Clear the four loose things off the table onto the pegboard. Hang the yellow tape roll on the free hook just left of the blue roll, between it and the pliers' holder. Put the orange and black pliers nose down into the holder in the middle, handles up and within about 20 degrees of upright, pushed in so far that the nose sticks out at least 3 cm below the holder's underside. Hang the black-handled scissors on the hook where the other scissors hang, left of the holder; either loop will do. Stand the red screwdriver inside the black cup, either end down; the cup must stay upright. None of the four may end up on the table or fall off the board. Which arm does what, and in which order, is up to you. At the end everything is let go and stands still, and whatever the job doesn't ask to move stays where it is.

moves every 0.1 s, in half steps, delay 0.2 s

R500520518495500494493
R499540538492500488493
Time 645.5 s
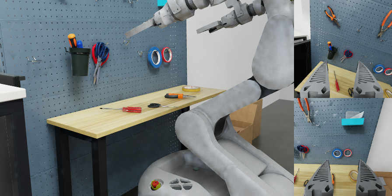C512 R570500649426537557561499580119e685461535 L490498548426535558549470582119e628458460

R493544546491498487482
R489546548489498485486
R488550549489498485494
R487528533493498493500
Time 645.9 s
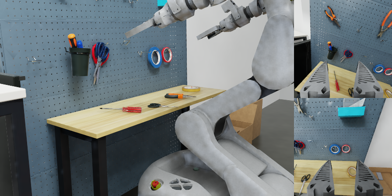C512 R571511657431549553560499580097e679474544 L490498548426535558549470582119e628458460

R486530529492498491485
R488550532489498485485
R485556540488498484494
R486534529493500490500
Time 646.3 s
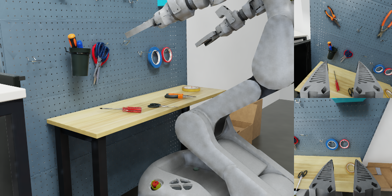C512 R570520663436559548559499580081e671487558 L490498548426535558549470582119e628458460

R486534526493500490485
R486554526488498484485e470526586
R483562532487498482493e502514628
R493538534495500486500
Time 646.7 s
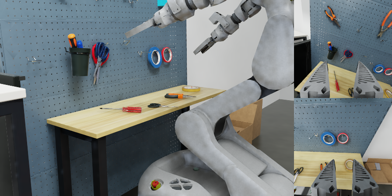C512 R567531667441568542558501581065e665494575 L490498548426535558549470582119e628458460

R495548534492500483484e516490628
R495560537488500478484e499486630
R489566542490500477493e475486622
R491538535497500484500
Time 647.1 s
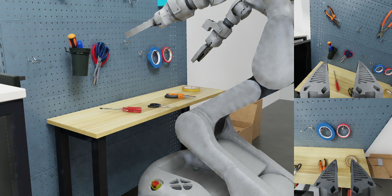C512 R564542670448578535558501582047e665495595 L490498548426535558549470582119e628458460

R487536528494500487492
R482556516485498481492e459484580
R483558526487500480495e453478588
R487544536491502481500
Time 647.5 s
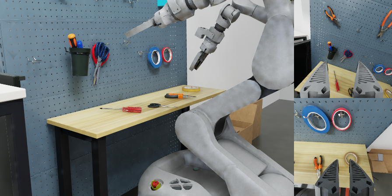C512 R562554672459587527556501583040e658493612 L490498548426535558549470582119e628458460

R486536526491500484500
R486528518492498485500e459480553
R491520519495500488500e472478547
R490514522496502493500
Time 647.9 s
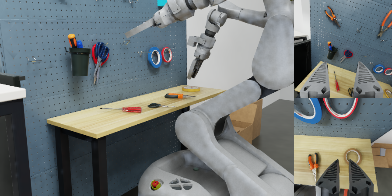C512 R560564674470593520556500583040e649490624 L490498548426535558549470582119e628458460

R492506515
R494506505497500497500
R497512500497498494500e498476534
R496510501497500494500e501472540
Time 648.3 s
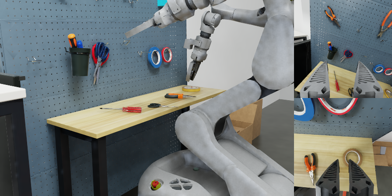C512 R559567677474595518557500582040e645486630 L490498548426535558549470582119e628458460

R499500523499502496500
R496502517499502496500
R494506505496500496500
R494508500e496476528
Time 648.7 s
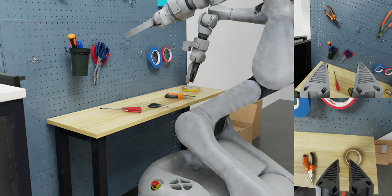C512 R558569678478596516556499583040e644483635 L490498548426535558549470582119e628458460

R494504500e508470533
R499494517
R498494510
hold
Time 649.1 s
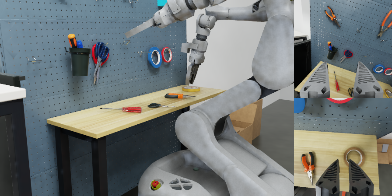C512 R558570678479597515556500583040e644481638 L490498548426535558549470582119e628458460

hold
hold
R497514503
R497528506
R500524508
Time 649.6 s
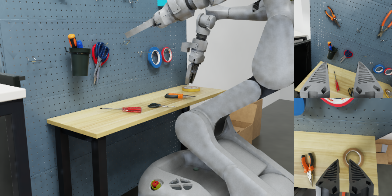C512 R558571678479597514556500583040e644480638 L490498548426535558549470582119e628458460

R498520507e498482518
R497520508e500480521
R498508521
R498504515
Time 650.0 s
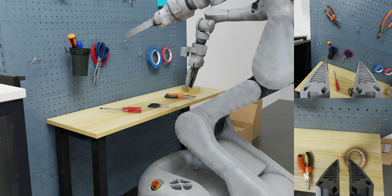C512 R557577678479597513556501583040e644479639 L490498548426535558549470582119e628458460

R501508507
R500510506e494490511
R498510504e495488512
R497500511
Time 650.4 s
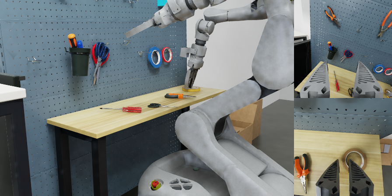C512 R557579678479597514556500583040e644478640 L490498548426535558549470582119e628458460

R497504508
R500510503
R500506503500500497494
R500502503500500497494e495494507
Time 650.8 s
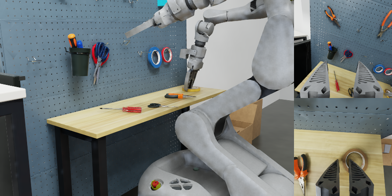C512 R556579679479597514556500583040e644477641 L490498548426535558549470582119e628458460

R501500504500500500488e500494506
R501496510501502501488
R501498507501502499488
R504504499501500499488
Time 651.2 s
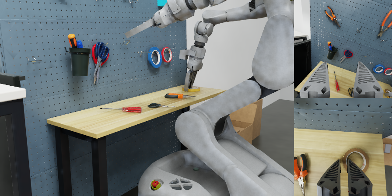C512 R556579680479597514556500583023e643477642 L490498548426535558549470582119e628458460

R500500497500500500489
R501502499500500500490
R503502500500500500494
R501502499500500500494
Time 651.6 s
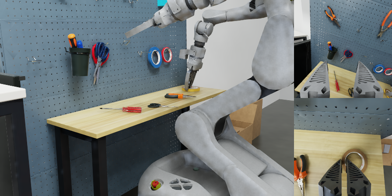C512 R556580680480597514556500583017e643477642 L490498548426535558549470582119e628458460

R500502500500500500494
R500500500500500500504
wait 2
R503480497
R507458493
R506446492509500513500
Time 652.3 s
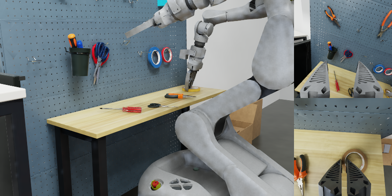C512 R556579679480597514556500583017e646476642 L490498548426535558549470582119e628458460

R503448489517500525500
R506456471520498528500
R501458462520498528500
R488458448520498528500
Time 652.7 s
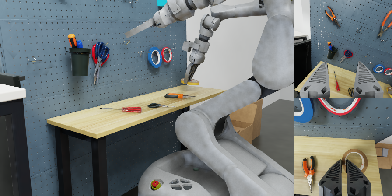C512 R554566678465591524556500583017e659472640 L490498548426535558549470582119e628458460

R478460439520500528500
R472464439518500526500
R468466443516500526500
R473476452510500520500e525530450
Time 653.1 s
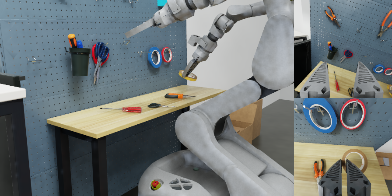C512 R549557668447577536556499583017e674470634 L490498548426535558549470582119e628458460

R470478452510500520500e517540444
R463474450513502520500
R463478447510502520500
R457472452512500522500
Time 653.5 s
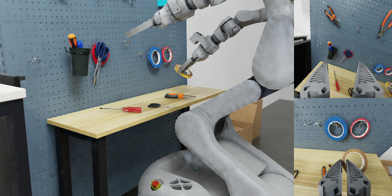C512 R542551658436564543555499583017e678475624 L490498548426535558549470582119e628458460

R456472454513500523500
R458474457512502522500e492544429
R457474458512502522500e488546422
R454478450512500522500
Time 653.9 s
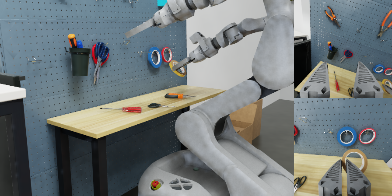C512 R533545650427548549555499583017e678482613 L490498548426535558549470582119e628458460

R456480454510500520500
R451474461513502523500
R447468462516502526500e463536429
R456474469512502522500e466528436
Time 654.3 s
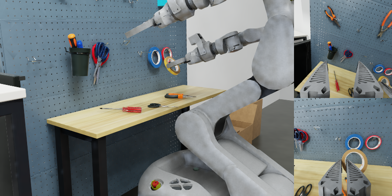C512 R524541640421531552555499584017e674490600 L490498548426535558549470582119e628458460

R459480467512500522500
R458476468514500525500
R461476478512500522500
R460472485514500525500
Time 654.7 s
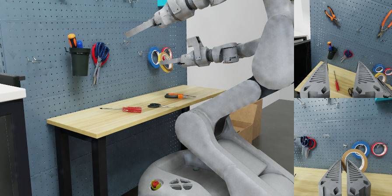C512 R516536632417512554555499584017e666495590 L490498548426535558549470582119e628458460

R457466485520502528500e417522453
R458466492516502526500e417518456
R465470500512502522500
R477478504508500512500
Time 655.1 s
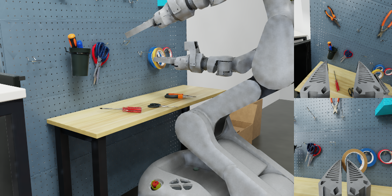C512 R509531628417492555555499584017e655498584 L490498548426535558549470582119e628458460

R490488507
R497496503
R497498503
R497498503
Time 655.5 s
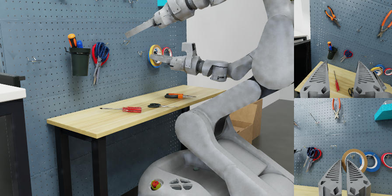C512 R506528629417486554555500584017e647500582 L490498548426535558549470582119e628458460

R499498501
R499498501
hold
R482502519
R466506534
R472500528
R476498527e468502494
R477502529e465500494
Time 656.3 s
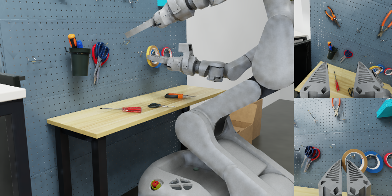C512 R502529632417486554554499584017e643500583 L490498548426535558549470582119e628458460

R478502523
R479500522
R485500522
R492498515
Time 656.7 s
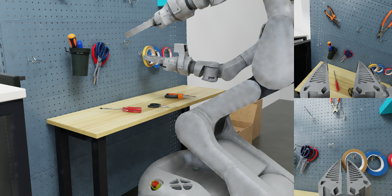C512 R497530636417486554554499584017e639500583 L490498548426535558549470582119e628458460

R495504512
R497508511
R497508511
R497506508
